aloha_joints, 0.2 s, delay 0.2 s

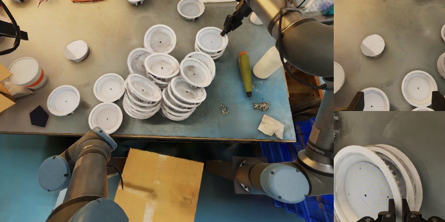R joints -82 -140 -55 -95 121 -27, 715 -277 89, -34 48 -81, 38 -72 -58, 11. L joints -46 -54 -109 -85 72 41, 379 448 422, 48 0 -87, -1 -100 -1, 88. Camera 75 -5 761, 28 3 -96, 4 -100 -2
[-0.803, -0.950, -1.904, -1.484, 1.255, 0.717, 1.00, -1.430, -2.445, -0.954, -1.666, 2.119, -0.470, 0.13]

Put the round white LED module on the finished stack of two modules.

[-0.803, -0.950, -1.904, -1.484, 1.255, 0.717, 1.00, -1.430, -2.445, -0.960, -1.660, 2.119, -0.470, 0.01]
